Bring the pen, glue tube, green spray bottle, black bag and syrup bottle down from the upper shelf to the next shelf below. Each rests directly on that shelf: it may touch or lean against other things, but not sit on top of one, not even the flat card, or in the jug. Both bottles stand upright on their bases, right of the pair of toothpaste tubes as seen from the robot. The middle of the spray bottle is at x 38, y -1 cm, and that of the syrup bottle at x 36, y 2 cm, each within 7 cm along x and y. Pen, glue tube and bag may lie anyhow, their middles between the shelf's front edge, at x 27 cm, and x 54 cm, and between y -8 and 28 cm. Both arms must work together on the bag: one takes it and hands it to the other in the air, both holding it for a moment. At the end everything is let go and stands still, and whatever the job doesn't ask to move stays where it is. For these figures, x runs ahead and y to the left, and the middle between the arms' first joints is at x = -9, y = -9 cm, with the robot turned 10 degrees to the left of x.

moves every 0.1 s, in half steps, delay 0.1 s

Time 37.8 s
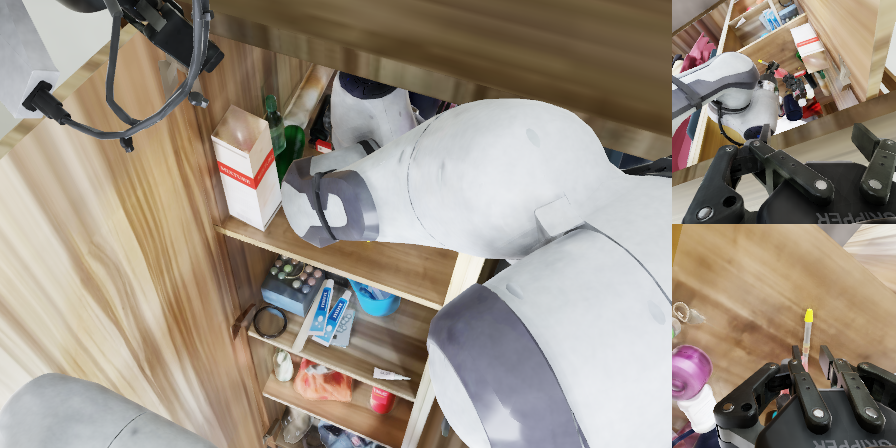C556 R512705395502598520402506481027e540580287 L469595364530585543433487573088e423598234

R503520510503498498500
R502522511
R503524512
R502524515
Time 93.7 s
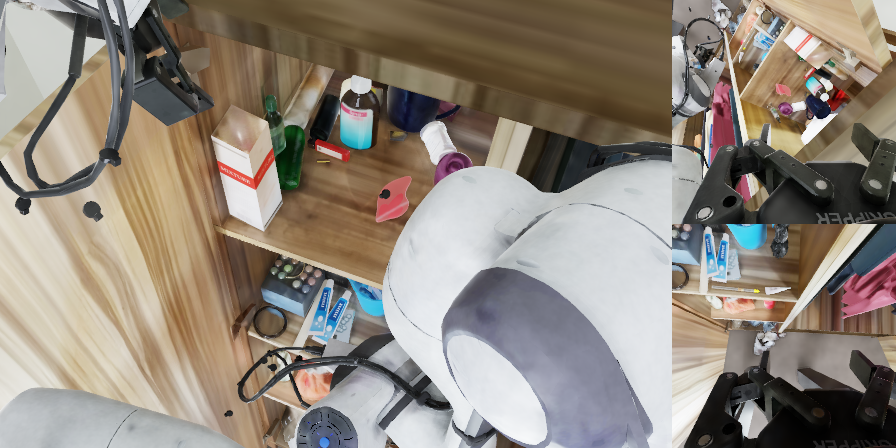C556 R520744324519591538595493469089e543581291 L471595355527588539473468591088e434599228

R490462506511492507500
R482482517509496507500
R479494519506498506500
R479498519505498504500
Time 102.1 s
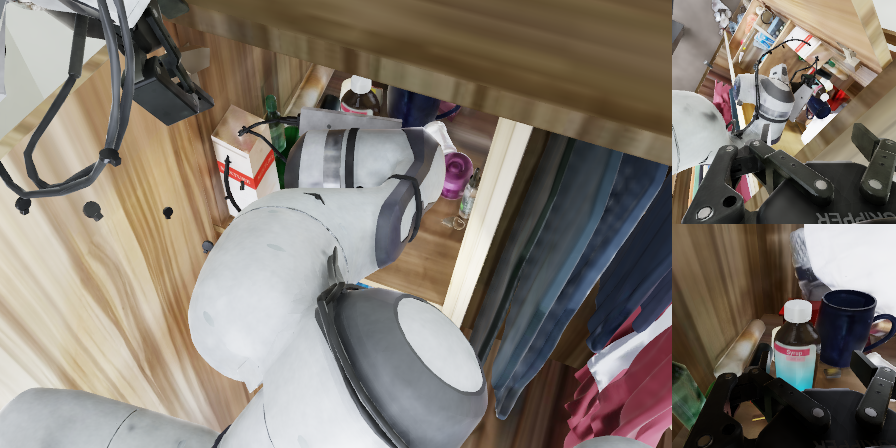C556 R513685429514525596599502485089e502605281 L471595355527588539473468591088e434599228

R490528546485480498500
R492520556488484503500
R494510557491490505500
R491504543495492503500
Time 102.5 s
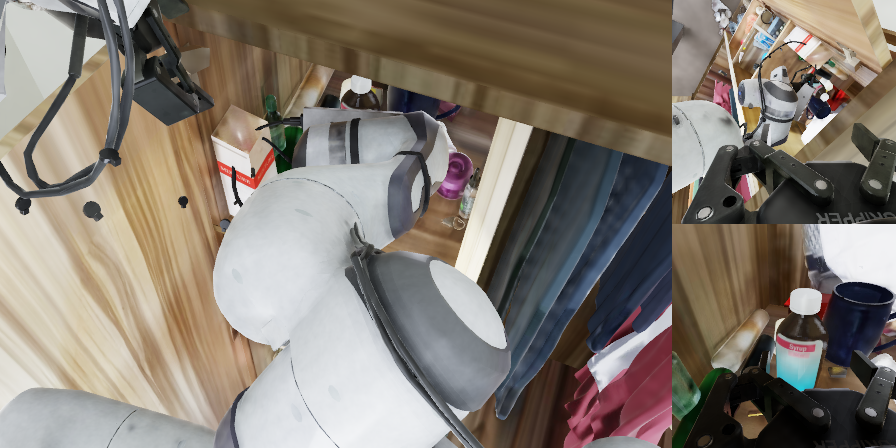C556 R513689434508530595600499492089e505604286 L471595355527588539473468591088e434599228

R487508536495494503500
R485510530496494500500
R487514529496494500500e511508533
R491514531496494500500e512510535
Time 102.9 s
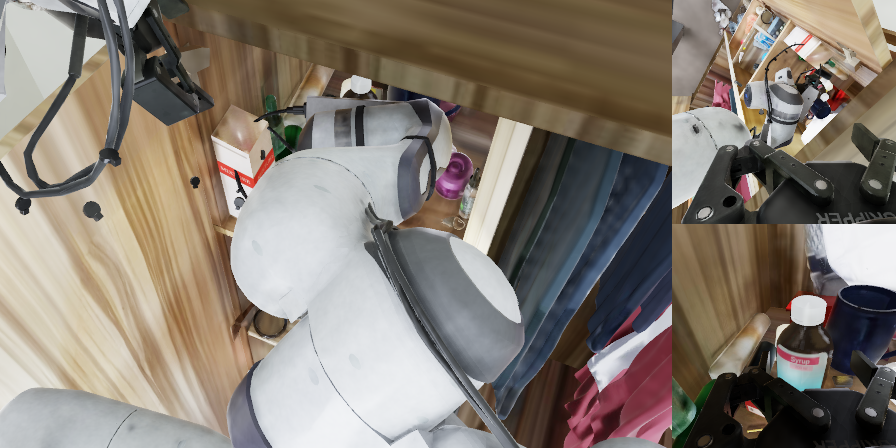C556 R512689437507531595600501493089e507604290 L471595355527588539473468591088e434599228

R494514534495494499500
R495512535496494498500
R495508531496494498500
R494508525496494498500
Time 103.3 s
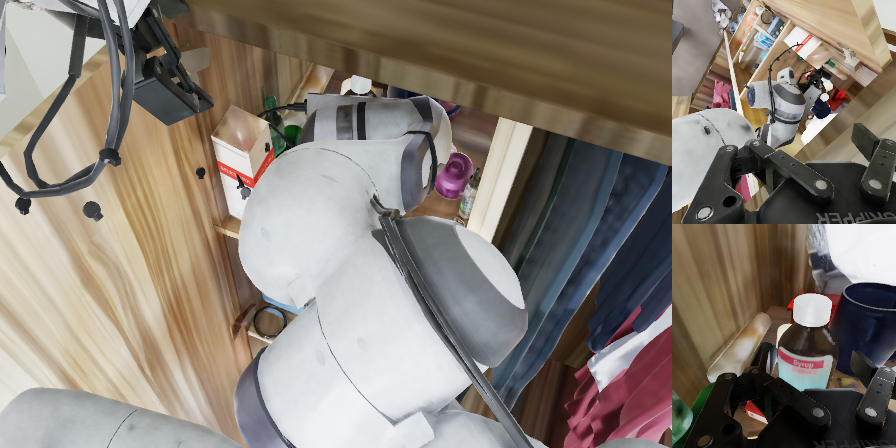C556 R513691440507531595600501493089e508604293 L471595355527588539473468591088e434599228

R492508518496494498500
R493508516496494498500
R493508516496494498500
R495508515
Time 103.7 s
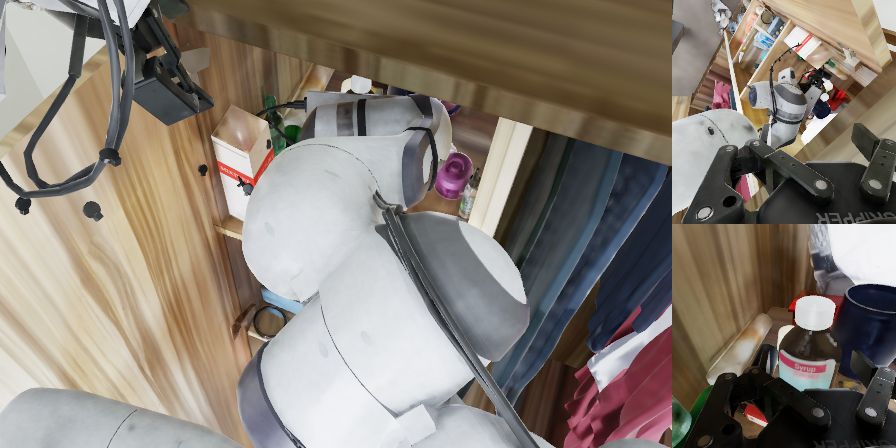C556 R512691441505532595600500494089e509605294 L471595355527588539473468591088e434599228

R498506513
R500506507
R499506503
R497506499
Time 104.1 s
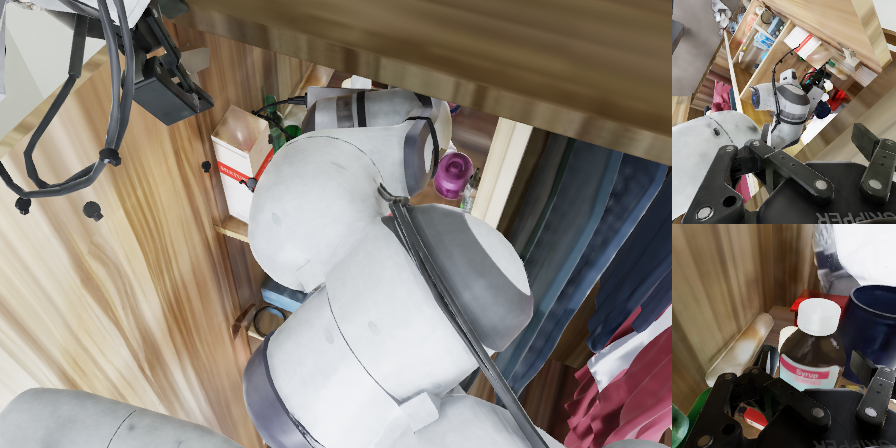C556 R512691442504533594600500495089e509605296 L471595355527588539473468591088e434599228

R497504499
hold
hold
R499496498
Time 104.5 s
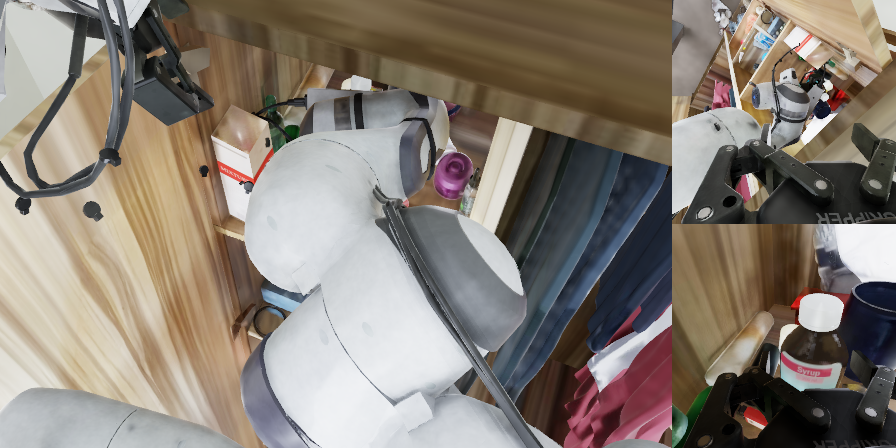C556 R512692442504533594600500495089e509606296 L471595355527588539473468591088e434599228

R501496497
R501496497
R501496497
R501496497
R501496497
R501496497
R502498496
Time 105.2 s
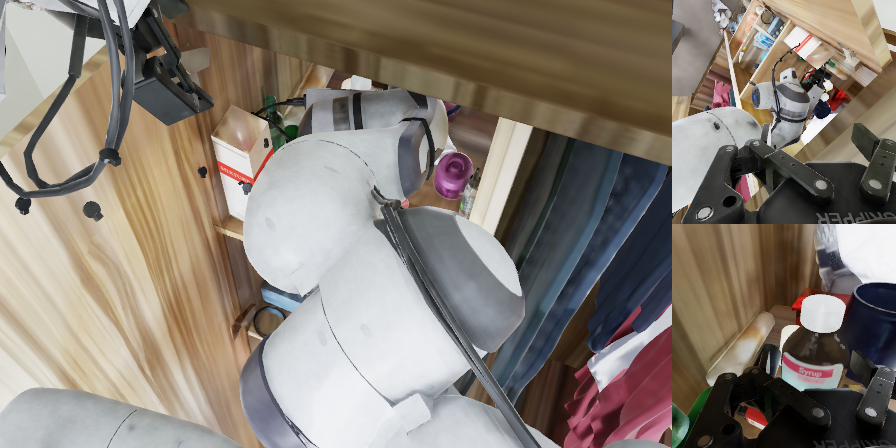C556 R511692442504533594600500495089e508606296 L471595355527588539473468591088e434599228

R502500496
R502502496
R504502495
R502502496
R503502498
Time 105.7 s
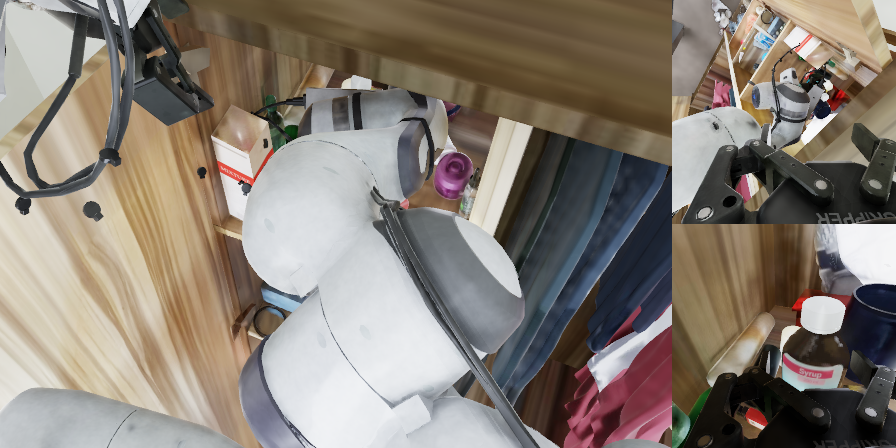C556 R512692442504533594600500495089e508606295 L471595355527588539473468591088e434599228

hold
hold
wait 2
R500498500500500500460
R500498500500500500460
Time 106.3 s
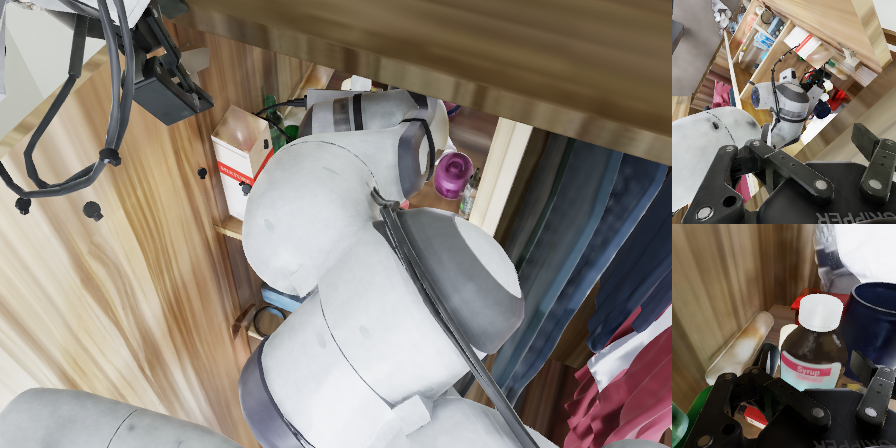C556 R512692442505533594600500495089e508606295 L471595355527588539473468591088e434599228

R500498500500500500460
R500498500500500500460
R500498500500500500460
R500498500500500500460
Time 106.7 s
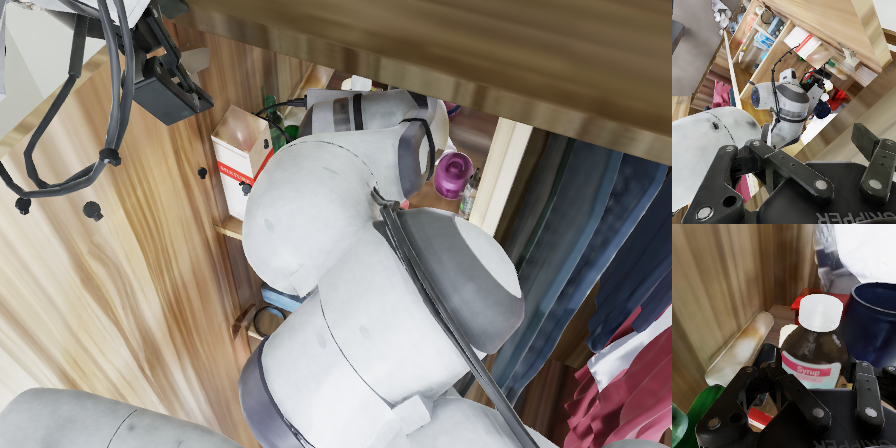C556 R512692442505533594600500495062e508606295 L471595355527588539473468591088e434599228

R500498500500500500460
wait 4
R500484500
R501468502
R501452502
R499438503
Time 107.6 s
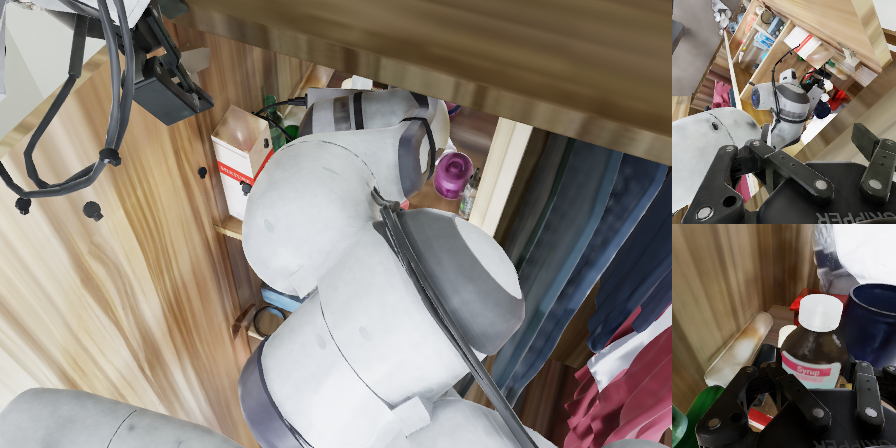C556 R513690442505533594600500495062e508605294 L471595355527588539473468591088e434599228

R493432488503502501490
R488432472505502501490
R483448447511504503490e497466432
R478466424515508505490
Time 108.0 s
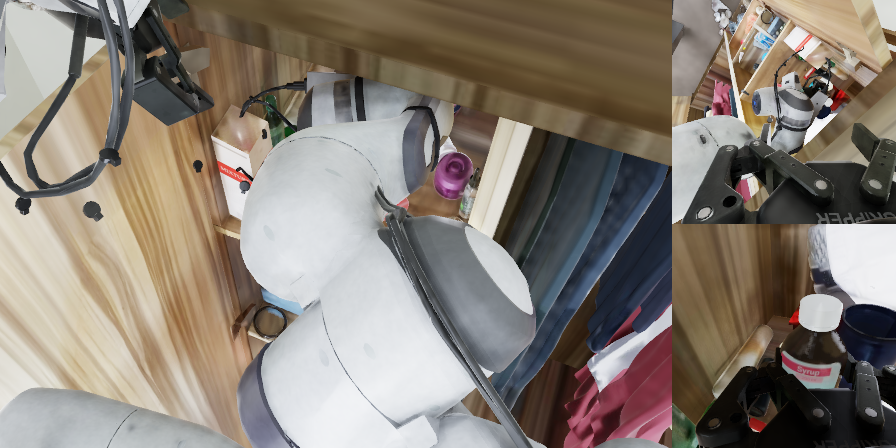C556 R512681440505531595600501494062e508602289 L471595355527588539473468591088e434599228

R480486412517510506490
R482496408519512505490
R485502409519512505490
R491504410521514504490
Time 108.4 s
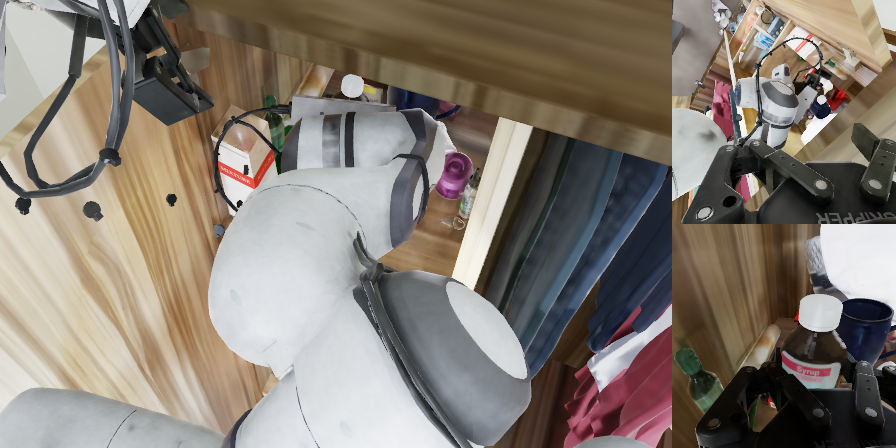C556 R507681428507526596599506491062e505600278 L471595355527588539473468591088e434599228

R499500440516512500490
R502498441516512500490
R503496438516512500490
R503494442516512500490
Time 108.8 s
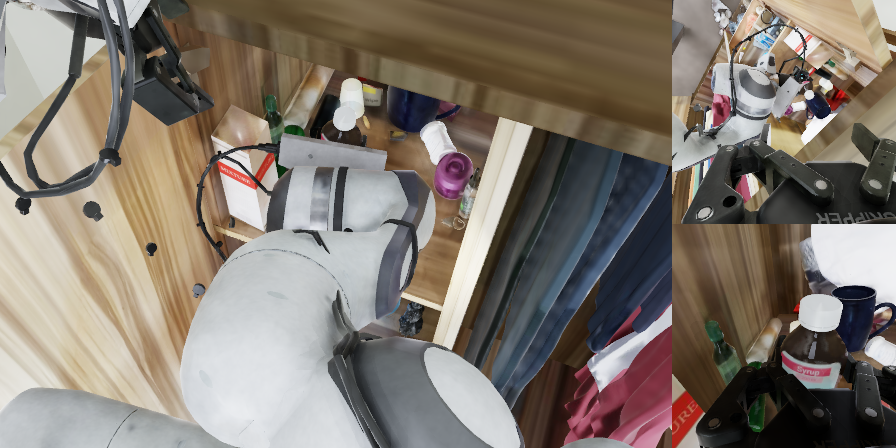C556 R504683415510521597598511487062e503600266 L471595355527588539473468591088e434599228

R502492429516510500490
R504490421514508501490
R506486417514508503490
R516480414508504505490
